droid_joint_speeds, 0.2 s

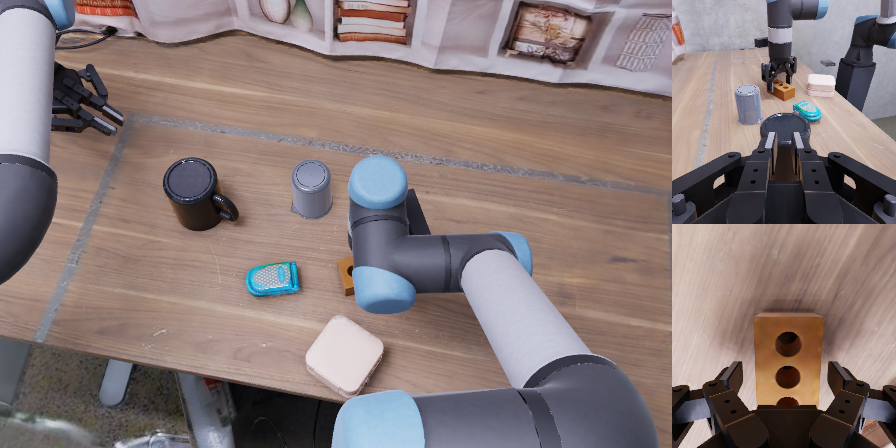R joints -168 -65 110 -135 -90 76, 518 -3 34, 1 0 -100, -90 -43 0, 76. L joints -159 -32 39 -38 -138 156, 632 443 188, -26 -90 -35, -96 28 0, 15. Camera 93 -21 1045, 44 8 -90, 17 -99 0

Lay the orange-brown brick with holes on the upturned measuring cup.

[0.00, 0.01, 0.00, -0.01, 0.00, 0.00, 0.11, 0.00, 0.00, 0.00, 0.00, 0.00, 0.00, 0.83]
